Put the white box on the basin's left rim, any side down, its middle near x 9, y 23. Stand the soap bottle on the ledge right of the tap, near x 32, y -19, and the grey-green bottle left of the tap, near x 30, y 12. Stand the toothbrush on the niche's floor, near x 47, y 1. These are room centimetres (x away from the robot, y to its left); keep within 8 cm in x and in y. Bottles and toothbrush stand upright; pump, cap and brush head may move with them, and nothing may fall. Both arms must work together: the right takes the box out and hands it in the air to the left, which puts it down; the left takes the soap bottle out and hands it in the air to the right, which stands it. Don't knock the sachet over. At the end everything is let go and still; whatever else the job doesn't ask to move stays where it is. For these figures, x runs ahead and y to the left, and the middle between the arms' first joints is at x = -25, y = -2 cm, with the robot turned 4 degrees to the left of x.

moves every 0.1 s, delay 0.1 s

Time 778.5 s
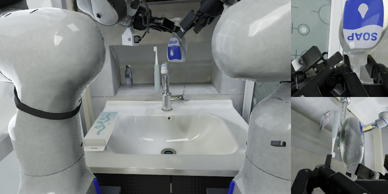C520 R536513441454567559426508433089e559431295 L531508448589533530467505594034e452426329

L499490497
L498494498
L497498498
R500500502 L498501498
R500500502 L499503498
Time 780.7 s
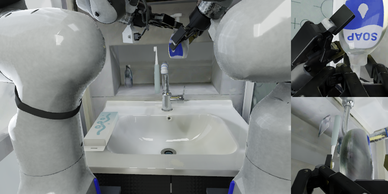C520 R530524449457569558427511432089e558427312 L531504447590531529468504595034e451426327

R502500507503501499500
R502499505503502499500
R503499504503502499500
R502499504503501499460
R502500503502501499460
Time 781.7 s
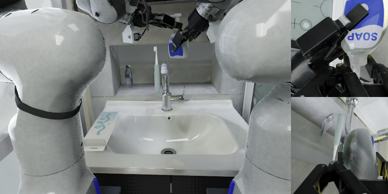C520 R530524451458568560427514433056e559426315 L531504447590531529468504595034e451426327

R502500501500500500460
R501500501500500500460
hold
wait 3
L500501500499500500525
L500501500499500500524
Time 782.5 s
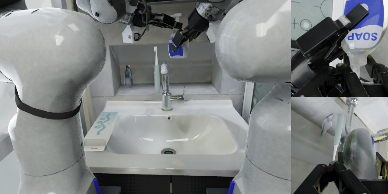C520 R530524451458568560427514433055e559426315 L531504447590531530468504595034e451426327

L500501500499500500524
L500501500499500500516
R498495500 L500503500499500500507
R497494499 L500503500
R497495498 L500503500
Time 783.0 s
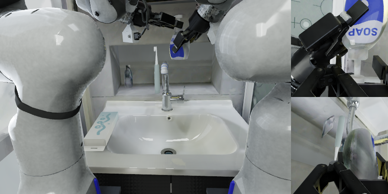C520 R531526452459569560427514434055e558426316 L531504447590531530468504595058e451426327

R497496497 L500503500
R498497497 L500503500
R498497497 L500503500
R498498497 L500502501
R498499496
R499500496 L489501497
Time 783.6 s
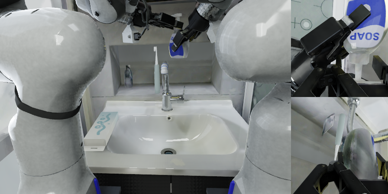C520 R531524452458568560427514433055e558426315 L531504447590531530468504595058e451426327

R500501496 L478501494
R501502496 L467501490
R501502497 L459499486
R511512496 L462502489499496505500
R520522495500501502490 L467507492497491511500
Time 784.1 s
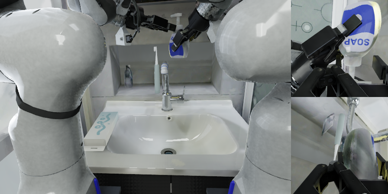C520 R531524452458568560427514433055e559426315 L523506446590532529467505594058e449426325

R520521496 L479506494498492510500
R525527498500501501490 L482510497497490513500
R528532501500501501490 L480514500496488515500
R524529503 L481514501496489514500
R526534505499502501490 L479515502495488515500
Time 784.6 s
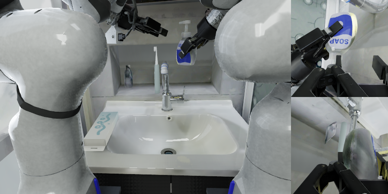C520 R538532449458567562425512435055e559426317 L516511445582544536457506590058e448427319

R528537507499503500490 L477518503494487516500
R524533508 L479515503495488514500
R526536512500503500490 L478517504495487514500
R527538516500505500490 L476519505494486514500
R525533517500505500490 L478517504495488513500
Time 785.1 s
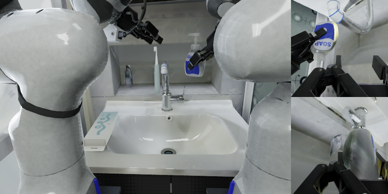C520 R546543448459566563422510438055e559426324 L510518447568560542444505583058e450427318

R527537521500506499490 L478520505494487513500
R528540524500506499490 L476523507493486513500
R525537523500506499490 L479522508494488512500
R527541524499507499490 L478526509493487512500
R527544526499508499490 L477528511492486513500
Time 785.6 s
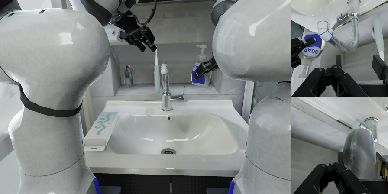C520 R553553451463565566417509445055e558427337 L503525447553572544432505573058e454427318

R524540524500507498490 L479525510492487512500
R525544524500507498490 L478529512491485512500
R526548524499507498490 L476532513491484512500
R523540520499506498490 L480526512493487509500
R523541519499505497490 L480529513493486509500
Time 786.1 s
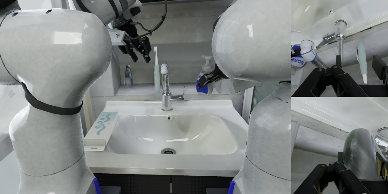C520 R560567457469564570411507454055e557432352 L495537449533585541419504558058e460426325

R521542518499505497490 L479532515492485509500
R518535516499504497490 L483526515494487508500
R516535513499503497490 L485526516494488506500
R515532511499502497490e488519533 L487523517495489505500
R514529510500502497490e486518530 L488521518495489504500
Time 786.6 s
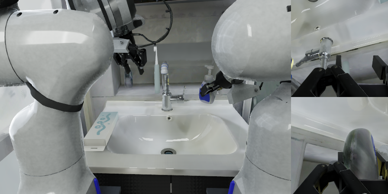C520 R564575460472564571409506458055e556436362 L488548450520591535411502545058e463426333

R512527508499501496490 L491518518496491503500
R509524507499501496490 L494515517497492502500
R507520506499500496490 L496512516498494502500
R507517505499500496490 L498509515499495502500
R507516504499500496490e482512516 L499507515500496501500
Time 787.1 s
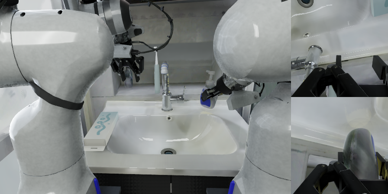C520 R565581462473564572408506461055e554439368 L483555452512595530406501535058e463427341

R507515504499500496490e479512515 L499506514500497501500
R506515504499499496490 L499505514501497501500
R505515503498499497490 L499505513501498501500
R506514503 L501503513
R508511503e484510511 L502500512
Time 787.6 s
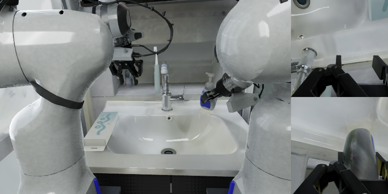C520 R565583462473564572409507460055e550441370 L481559453509596528405500530058e462427345

R508510503e485509510 L504498512
R506509503 L504497511
R504509502 L504496511
R504508503 L503496511
R504506502 L503497509
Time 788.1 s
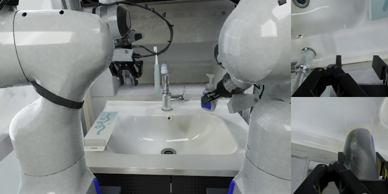C520 R566585462474565571409508460055e548442371 L482559454509596528404500530058e461428346

R504503502 L502499506
R503502500 L501500503
R502502499
R501502498
R500502497
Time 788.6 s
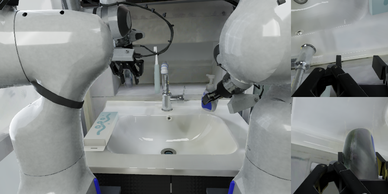C520 R567585464475565571409508460055e547444373 L482559456509595529405500530058e461428348

R500501497
R500501497
R500501497
R500501497
R500501497
R500501498
R500501498500501500535
R500501498500501500535
R500501498500501500535
R500500498500500500527
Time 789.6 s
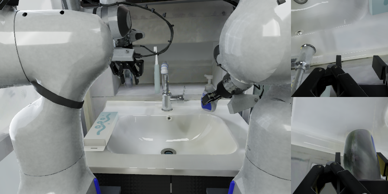C520 R567586463475566571409508460068e547444373 L482559456509595529405500530058e461428348

R499498500500500500518
R499497501501500500509
R499497501
R499497501
R499497501
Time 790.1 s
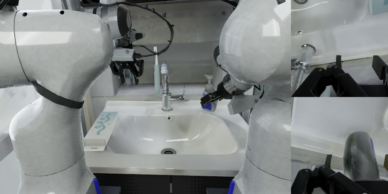C520 R567586463475566571408508461089e547444373 L482559456509595529405500530058e461428348

R499497501
R499497501
R499497501
R499498501
R500496497 L505501501501496503496
R502494492 L510502502502493506495
R503492488499500500500 L514502504504489508492
R505491484e497490486 L516502506506487508495
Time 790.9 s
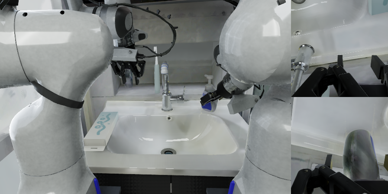C520 R567586463475565571408508461089e547443372 L483559456504595531404495527053e461428348

R507489481498502500500e496488483 L514499509510486506492
R506488479497503500500 L512496512512486504495
R502488478496504500500 L507492513516486502492
R500488479496506501500 L503488512518487500495
R500488481495507501500 L498484511521489499500
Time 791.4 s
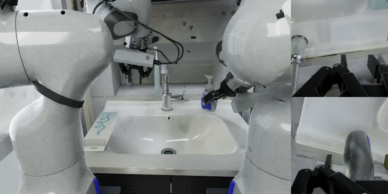C520 R570582458478567571407509463089e546440368 L487557457489589544402483511041e461428348

R500488483495508502500 L494479510523491498500
R500489484495509502500e496489481 L491475511525493497500
R500489486495509502500e494491482 L490472512526493496500
R499490486495510502500 L489473519527494496500
R497491487494510502500 L489475527529494496500
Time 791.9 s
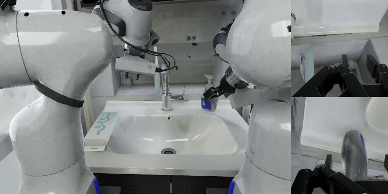C520 R570579453484570569405507471089e546436361 L484552459485573566402482497039e462427345

R498492488494511502500 L492481538529495496500
R499491489494511502500 L496487546529496496500
R501492493496509502500 L503495536520498496500
R501492494496508502500 L505504539516498495500
R501493495496508502500 L504509544515498495500
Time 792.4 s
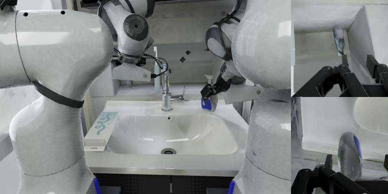C520 R568577449491575566402505481089e546434357 L478544471481546587402486486039e462428347

R501493495496509501500e494498493 L503510548516498496500
R499493497496509501500e492499494 L503516551515498496500
R499493498496508501500 L503520553514498496500
R499494499496508501500 L502521556514498497500
R502494502497507501500 L502521546510498497500
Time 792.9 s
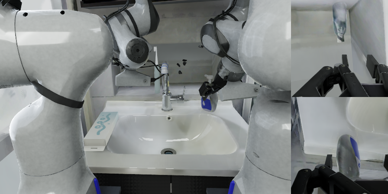C520 R566576446495578562401502489089e545433355 L477543488480524595402492481039e458433363

R504493503497508501500 L500523546509498497500
R504492503497508501500 L499523548510498498500e481538557
R503492503497508500500 L499521551511498498500e481542557
R501493504498507500500 L498523544509498498500
R500493504498506500500 L497524540507497497500
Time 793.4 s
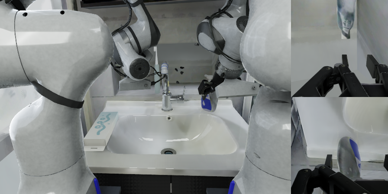C520 R566575445498580560400501496089e545433354 L477545501479511597402495480039e453441378

R501494504498505501500 L496522536506497498500
R502494504498505501500 L497520532505498498500
R502494505499504500500e493501500 L496518528504498499500
R502495505499503500500e492501500 L495518524503498499500
R502495505499503500500 L495517520503498499500e493524521
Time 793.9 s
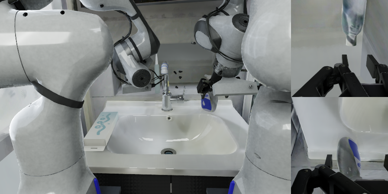C520 R565574444500581559400500500089e544433354 L476548512478503598402499478039e450450388

R503496504498503499500 L496516517502498500500e494522519
R504497504 L497516515502498500500
R504498504 L496516514
R503500503 L496515514502498500500
R503501502499501499500 L496514512
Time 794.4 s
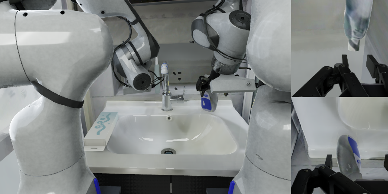C520 R565573445501582558400499503089e543433353 L476550517477500597403500477039e449455392

R503502501 L496514509
R503502501 L497514506
R501502501 L497513504
L497513503
L497511503
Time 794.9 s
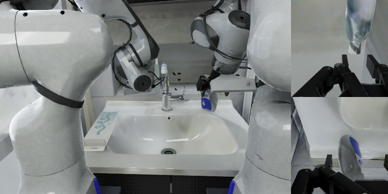C520 R566573445502582557400500504089e542433354 L476551518477498597403501477039e448457394

L498509502
L499505502
hold
L501498501
L502497500
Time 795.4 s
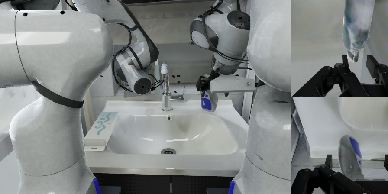C520 R566573445502582557400500504089e542434354 L475554519476499597403501476039e448460396

L501497499
L501498498
L500498498
L499498498
L499498499
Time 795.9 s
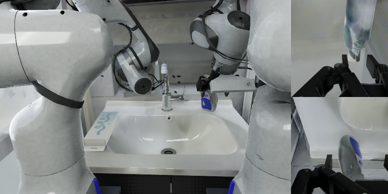C520 R566573445502582557400500504089e542434354 L475554519476499597403500476039e448460396

L499498499
L499498499
L500498499
L498497509501499500500
L497496518502497501500
L496497522502497501500
L496501522501497500500
L497508518
L498512514
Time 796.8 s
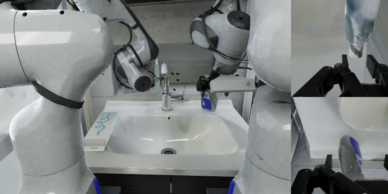C520 R566573445502582557400500504089e542434354 L474549524474495597403500474039e449460396

L499514510
L499513508
L500512506
L500512506
L500512505498499499461
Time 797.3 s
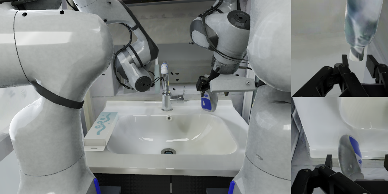C520 R566573445502582557400500504089e542433354 L473550526474494596404500474039e449462397

L500512505498499499461
L500511505498499499464
L499508504498499499475
L499507502498500499478
L499507500498500499478
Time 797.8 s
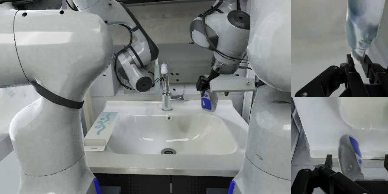C520 R566573445502582557400500504089e542433354 L474551527473495596404500473023e449463398

L499507498498500499478
L499507498
L499507498
L499507498
L499507497
L500502491
L501497484498501499490
L504492470498502499490
L507486457498504500490
L508484452499505500490
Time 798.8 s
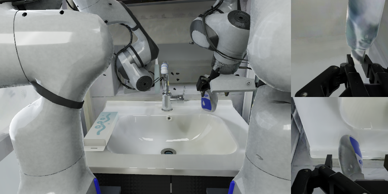C520 R566573445502582557400500504089e542433354 L474551526473496596404500473023e449462398

L508481444500505499490
L506478440501505499490
L504475436502505499490
L501475433503504499490
L497476431504503499490
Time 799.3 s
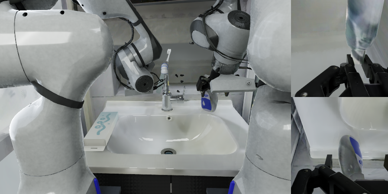C520 R566573445502582557400500504089e542433354 L479551510479500598402499479023e450453391

L495477432505502499490
L495481433505502499490
L496485434505502499490
L497489435505502499490
L504497439505504499490e498487485
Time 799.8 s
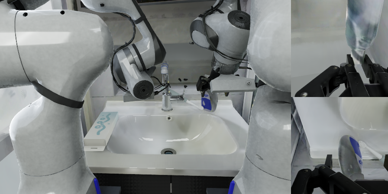C520 R566573445502582557400500504089e542433354 L480551493480500598402499480023e452447385

L511504443504505499490e496495494
L516511447503506499490
L513510460502506498490
L514507469504505498490
L516500479507506498490
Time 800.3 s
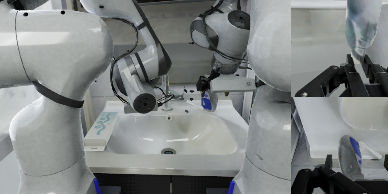C520 R566573445502582557400500504089e542433354 L485559476484503599401498484023e452448386

L518496483508506498490e494512512
L519495484508506498490e495512511
L516493486507505499490
L513490488507505499490
L512493489505505500490
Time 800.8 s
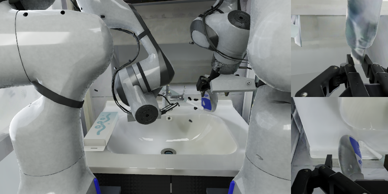C520 R566573445502582557400500504089e542433354 L488563473487501599401499487023e451452390

L512496489505505500490
L511498488504504500490
L511501488504504500490
L511504488503504500490
L511505489502504499490
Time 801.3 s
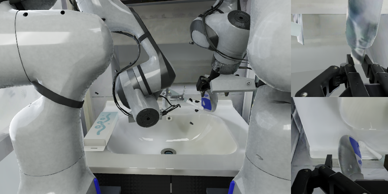C520 R566573445502582557400500504089e542433354 L489563472488498599401499488023e451454392

L510505490502504499490
L509505490501505499490
L509505491501505499490
L509505491500504499490
L509505491500504499490
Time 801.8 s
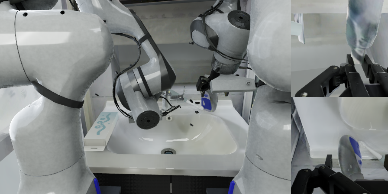C520 R566573445502582557400500504089e542433354 L490563472488497599401499488023e451455393

L509505491500504499490
L509505491500504499490
L509505491500504499490
L509505491500504499490
L509505491500504499490
L509505491500504499490
L509505491500504499490
L508505491500504499490
L507504493500504499490
L505503494500504499490
L503501496500504499490
L501500498500504499490
L501500498500504499517
L502500498500504499517
L502500497500504499517
L502495498502503499509
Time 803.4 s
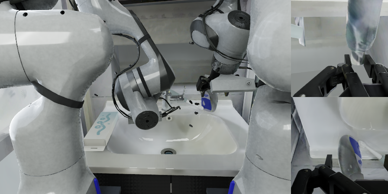C520 R566573445502582557400500504089e542433354 L490565472489499599401499489035e451455393

L503490499503503499500
L503488500504503499500
L502487500504503499500
L500488500503502499500
L498489499503501499500
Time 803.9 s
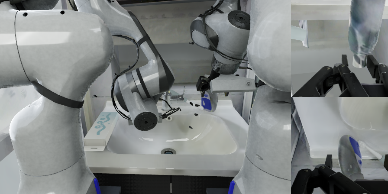C520 R566573445502582557400500504089e542433354 L491566472492499600400499492040e450456393

L497491499
L497493497
L498496496
L499499496
L499500497
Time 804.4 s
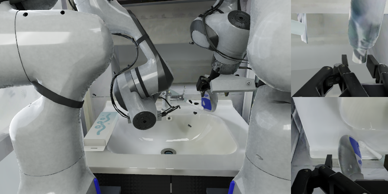C520 R566573445502582557400500504089e542433354 L490563472492496600400500492040e450455393

hold
hold
hold
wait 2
R498499498499497502500 L501495493498500501500
R496498495497494504500 L501490485496501502500
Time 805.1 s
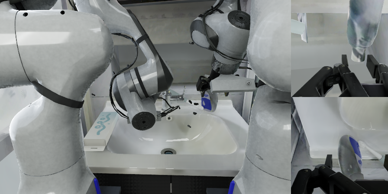C520 R566573445502582557400500503089e542433354 L490563471492496600400500492040e450453391

R494497493495491506500 L500485479489502505500
R492495491494491507500 L500482475482504508500
R491494491494492506500 L498480479477505511500
R490494490495494506500 L496477483476506515500
R491495490495496505500 L494478486476505517500
